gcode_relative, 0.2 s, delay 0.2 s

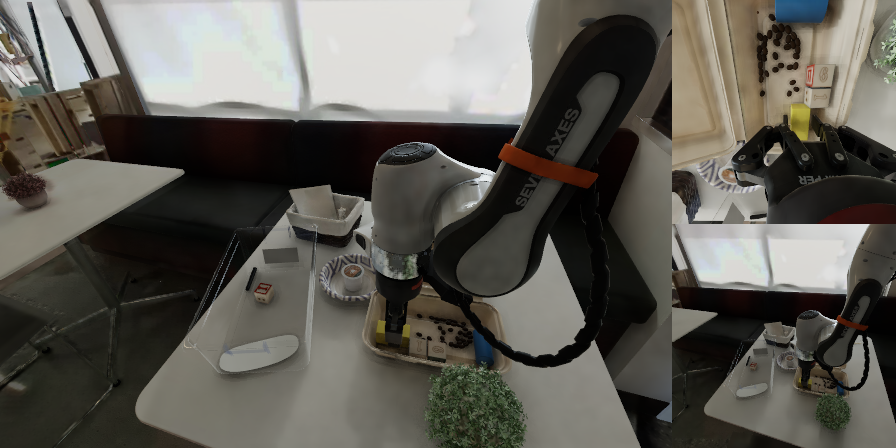R 504 70 32, 0 0 -100, -42 91 0, 45. Camera 335 399 518, 56 -62 -56, -77 -63 -7

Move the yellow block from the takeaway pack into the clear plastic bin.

G91 G1 X0.0 Y0.0 Z0.0 A0.0 B0.0 C0.0 S5.0
